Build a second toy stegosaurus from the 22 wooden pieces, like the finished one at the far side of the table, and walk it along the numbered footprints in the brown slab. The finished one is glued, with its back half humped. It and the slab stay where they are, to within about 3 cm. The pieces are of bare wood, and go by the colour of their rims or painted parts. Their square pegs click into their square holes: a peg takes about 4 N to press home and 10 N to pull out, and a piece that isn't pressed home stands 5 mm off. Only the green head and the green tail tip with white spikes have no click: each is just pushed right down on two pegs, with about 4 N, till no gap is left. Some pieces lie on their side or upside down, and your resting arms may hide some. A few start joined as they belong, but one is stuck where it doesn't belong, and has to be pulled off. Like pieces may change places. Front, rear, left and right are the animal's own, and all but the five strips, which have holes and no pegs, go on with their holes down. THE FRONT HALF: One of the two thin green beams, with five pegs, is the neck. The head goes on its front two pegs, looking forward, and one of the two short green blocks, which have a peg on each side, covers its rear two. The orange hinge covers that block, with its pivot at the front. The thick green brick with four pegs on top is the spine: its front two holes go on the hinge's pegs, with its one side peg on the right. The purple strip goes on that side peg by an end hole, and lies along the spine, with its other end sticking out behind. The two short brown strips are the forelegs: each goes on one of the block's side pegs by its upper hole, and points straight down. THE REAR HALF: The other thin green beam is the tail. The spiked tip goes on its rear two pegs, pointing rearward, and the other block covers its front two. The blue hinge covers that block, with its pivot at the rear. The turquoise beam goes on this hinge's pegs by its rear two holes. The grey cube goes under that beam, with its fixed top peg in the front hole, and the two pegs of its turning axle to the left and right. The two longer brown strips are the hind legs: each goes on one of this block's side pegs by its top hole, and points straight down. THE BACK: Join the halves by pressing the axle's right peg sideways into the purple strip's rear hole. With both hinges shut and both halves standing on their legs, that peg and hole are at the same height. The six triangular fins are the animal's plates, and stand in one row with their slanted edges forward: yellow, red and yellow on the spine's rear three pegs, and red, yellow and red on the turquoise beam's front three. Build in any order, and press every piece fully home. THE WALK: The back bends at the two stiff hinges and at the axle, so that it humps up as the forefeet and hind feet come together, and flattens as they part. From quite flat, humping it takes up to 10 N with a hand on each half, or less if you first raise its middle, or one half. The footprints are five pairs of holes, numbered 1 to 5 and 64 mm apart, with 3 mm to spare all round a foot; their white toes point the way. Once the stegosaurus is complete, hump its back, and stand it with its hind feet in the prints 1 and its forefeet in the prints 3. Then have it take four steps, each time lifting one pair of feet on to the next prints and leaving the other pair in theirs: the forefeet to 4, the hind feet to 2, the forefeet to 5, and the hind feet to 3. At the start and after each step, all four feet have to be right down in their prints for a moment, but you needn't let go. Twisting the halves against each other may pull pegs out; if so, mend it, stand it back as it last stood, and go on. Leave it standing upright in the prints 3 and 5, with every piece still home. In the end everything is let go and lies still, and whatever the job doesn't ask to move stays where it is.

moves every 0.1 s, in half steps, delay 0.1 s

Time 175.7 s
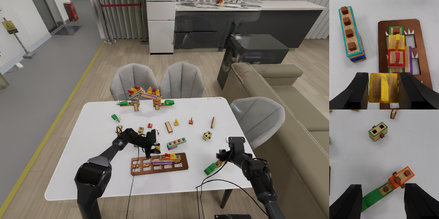C546 R576669339500574567600499500043 L490699357566575509505507400031

L530522469483504485490
L527520473483502485490
L527520471483502485490
L529516471483502485490
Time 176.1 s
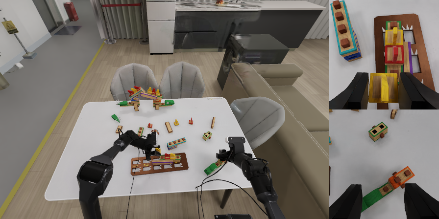C546 R576669339500574567600499500043 L491702357566575508504507400031

L529514471485502485490
L529508471483502485490
L530508469483500485490
L530510469483500485490
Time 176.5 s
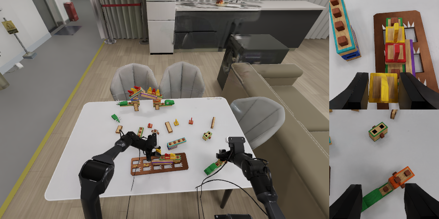C546 R576669339500574567600499500043 L491705357566575508504507400031

L530508469483502485490
L528504469483502485490
L526500469483502485490
L526496469483502485490
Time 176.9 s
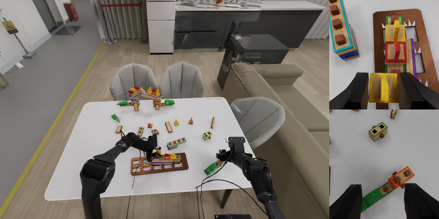C546 R576669339500574567600499500043 L492707357566575508504507400031

L526496469483502485490
L526496469483502485490
L521494471485502487490
L517494477488502491490
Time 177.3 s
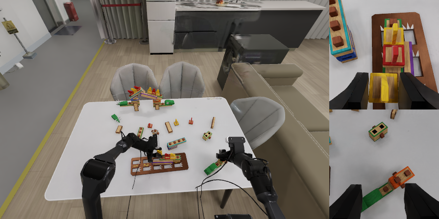C546 R576669339500574567600499500043 L493707356568573506505503400031

L511494485492502494490
L504496490
L500498496
hold
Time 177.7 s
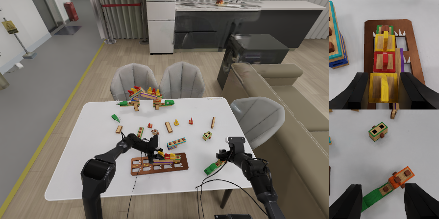C546 R576669339500574567600499500043 L495706354570571503504500400031

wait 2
L502502500
L506506500
L506510500
L506516500
L508514502
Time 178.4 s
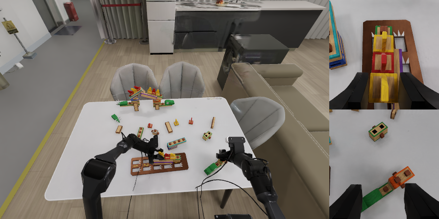C546 R576669339500574567600499500043 L496707353571571502504498400031

L510510504
L508506506
L504502506
L502502508
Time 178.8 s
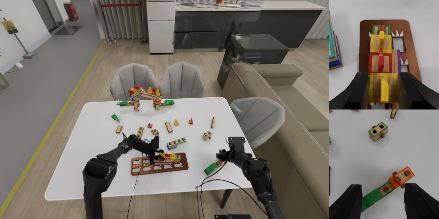C546 R576669339500574567600499500043 L497708352571571501504497400031

L502500508
L502500508
L502500506
L500500504
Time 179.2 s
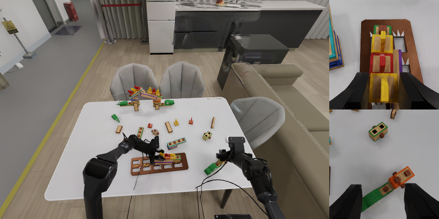C546 R576669339500574567600499500043 L497708353571571502504498400031

hold
hold
hold
hold
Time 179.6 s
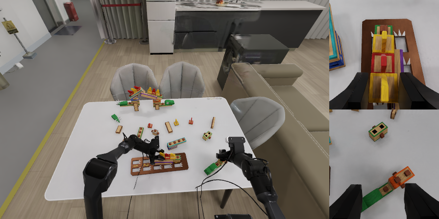C546 R576669339500574567600499500043 L497709353570571502504499400031

L498500502
L498502502
L498504502
L498504502
L498506502
L498506502
L496506502
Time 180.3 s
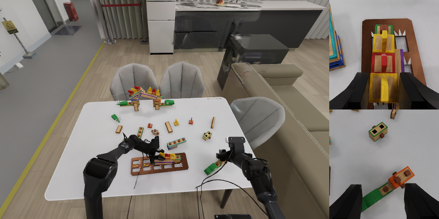C546 R576669339500574567600499500043 L497709354570571503504500400031

L496506502
L496510500
L496516500
L496514500
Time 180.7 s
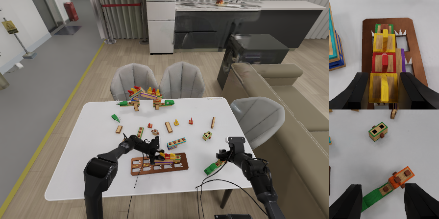C546 R576669339500574567600499500043 L497710354571571503504500400031

L494512500
L494508498
L496506498
L496506498
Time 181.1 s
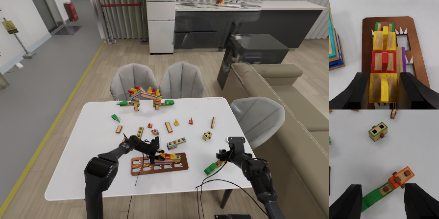C546 R576669339500574567600499500043 L497711354571571503504500400031

L494504498
L496504498
L498504498
L498504498
L498502498
L498502498
L498502498
L498502498
L498502498
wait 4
L496516498498500502490
L492530498498500504490
L488544497498500508490
L484558497495498512490
L482560497495498512490
L480560495495498514490
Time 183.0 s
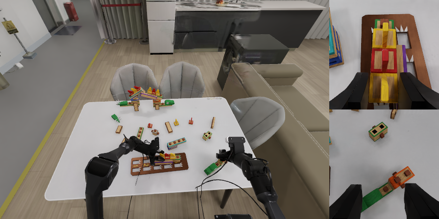C546 R576669339500574567600499500043 L497712354571571503504500400031

L480558495495498514490
L482558495495498514490
L482558493493498512490
L482558493493498512490
L490534496496500508490
L498512498498502502490
L500500500500500500490
L502488502
L502490502
L502492502
L502492502
L502492502
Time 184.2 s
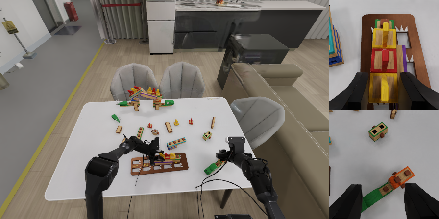C546 R576669339500574567600499500043 L496712354570571503505499400031

L502492502
L502492502
L504494502
L504494502
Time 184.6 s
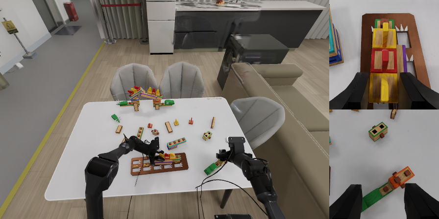C546 R576669339500574567600499500043 L496712354570571502505499400031

L502494502
L502494502
L502496502
L502496502
L502496502
L502496502
L500496502
L500496502
L502496502
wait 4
L500500500
L500504498
L500504498500500500523
L500504500498500500523
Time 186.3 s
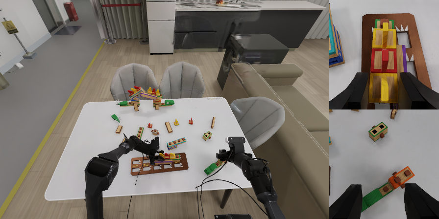C546 R576669339500574567600499500043 L496712354570572502504500400034

R490498503496504510500 L492498500498498500518
R480496509491506518500 L486494499
R467508514485510529518 L478484495
R457522516480514537518 L468480494
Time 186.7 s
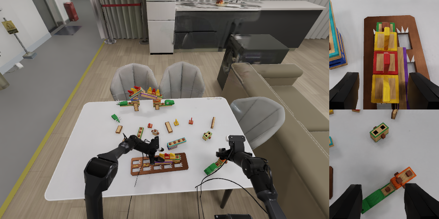C546 R575668341497576565600505498051 L496709355570571504504502400052

R451532514476516539509 L452472492492490506500
R449534513476518541500 L442466489488484509500
R447534511474518541500 L433464485483472515500
R447534511474518539500 L425468478481464517500
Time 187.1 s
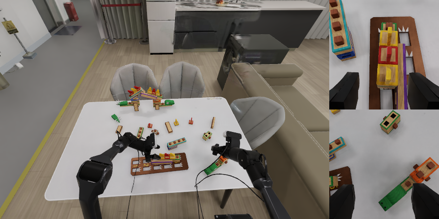C546 R568673344488582556596524486060 L488701355568573507510501401052

R446534507474518539500 L423474478479458519500
R446534505472520539500 L423480480481454519500
R446532503472520537500 L423484484483452517500
R444532501470520537500 L423488486487450515500
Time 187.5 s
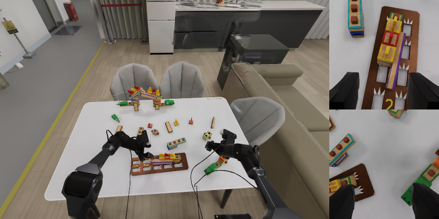C546 R561678347478585547587539470060 L476692351558580516531496405052

R444530499468520536500 L422488490489448515500
R442530497468520536500 L422488494491448514500
R440528497468520536500 L422490494493446514500
R440528495466520534500 L422492496495446512500
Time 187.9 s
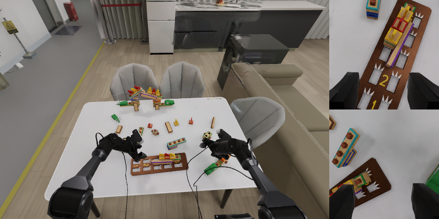C546 R554684349469587538575547453060 L466685347548584525553495416052

R440526491464520534500 L422494496499446510500
R440524489464520534500 L422492500501446510500
R439522485462520534500 L422492502503444510500
R437522483462520534500 L422490504506444508500
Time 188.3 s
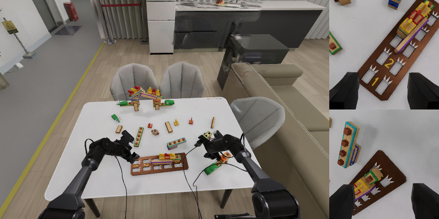C546 R547689351460587529560548436060 L455680342537586535573497432052

R437520483462520532500 L422492506510444506500
R437518481462520532500 L421490508512446507500
R437514481460520532500 L421490508514446507500
R435512479458518532500 L421488508514446505500
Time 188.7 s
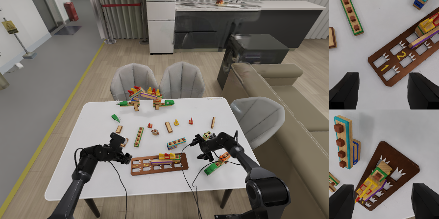C546 R540694353453586521543543421060 L446675338525585546589500454052

R435512479458518532500 L423488508516446503500
R435510477458518532500 L423486510518448503500
R435508477458518532500 L425486510520450503500
R433504475458518532500 L427486510522452503500
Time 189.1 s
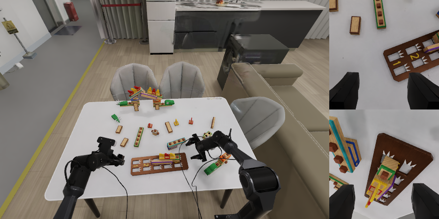C546 R534700355446583514526532409060 L437670332512582556598500478052

R433502473458518532500 L433490515520456503500
R435500471458516530500 L439492519520462505500
R449490469469508524500 L453498528516474507500
R451486470471506523500 L458500532516480507500
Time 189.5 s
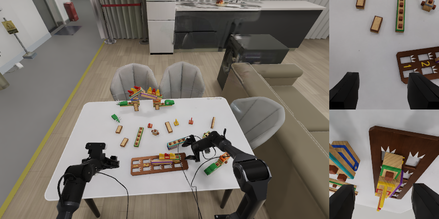C546 R528705356440579508511518402060 L430668328502579562600499498052

R452484468473504523500 L460502532516482507500
R456480466475502521500 L464502534514484507500
R458478464477500521500 L466506536512486509500
R460476466479498521500 L468510538512488509500
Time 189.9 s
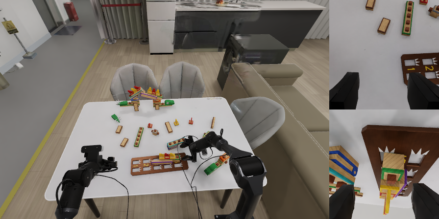C546 R525708357437578506504511401060 L428667327498577564600498505052

R460476464481498521500 L468512538512490509500
R460476464483496519500 L472508539512494509500
R460476464483496519500 L476504541511496511500
R462478464483496517500 L478504543509498510500
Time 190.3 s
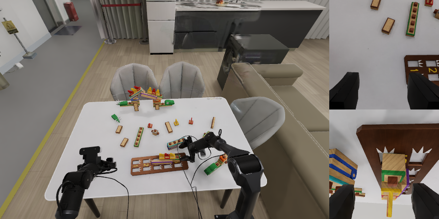C546 R523710357435576504501506400060 L427668326496576564600498508052

R464476466485496517500 L480504543509498510500
R468470466489494515500 L480504543509498510500
R472466469491494516500 L480504543509498510500
R474464469491494516500 L482500539510498508500
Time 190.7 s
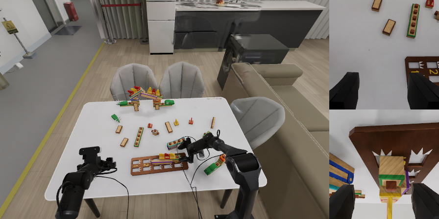C546 R522711356435576503500504400060 L426669327495575566600499509052

R474464467491494516500 L488498531508498504500
R474464467491492516500 L493494524508498502500
R474464467491492516500 L497490514508500500500
R478468467491492514500 L500492508
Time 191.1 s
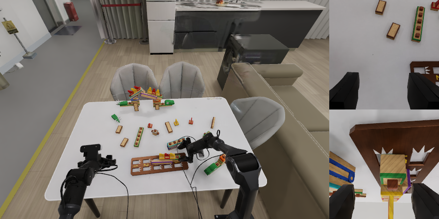C546 R521711356433574503499503400060 L424670331493574567600501510052

R483472471494492510500 L500496504
R489480477496494506500 L500498500
R495490484496496504500
R498498492
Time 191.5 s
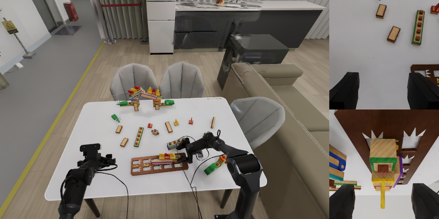C546 R519707353430572499502501400060 L424669332493573568600502509052

hold
hold
hold
hold
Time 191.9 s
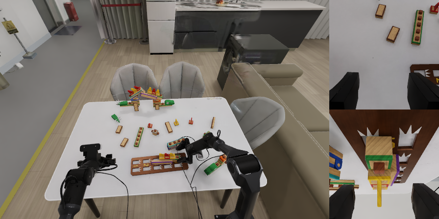C546 R518707353430571499502500400060 L424669332493573568600501509052

R498514504
R494528510502500500500
R488536507
R484540507
R484536503
R486530503
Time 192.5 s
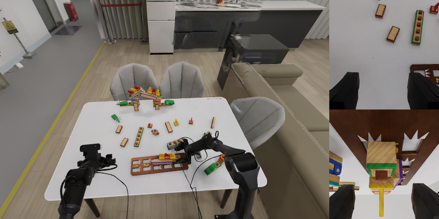C546 R516711353429571499502501400060 L424669332493573568600501509052

R488526503
R492520502
R494520502
R492522502
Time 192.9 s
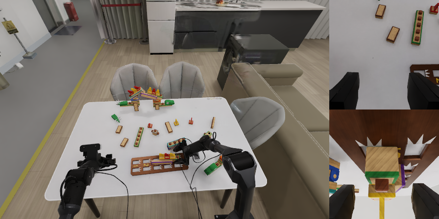C546 R514713353429571499502501400060 L424669332493573568600501509052

R490524501
R494520500
R498516500
R500512502
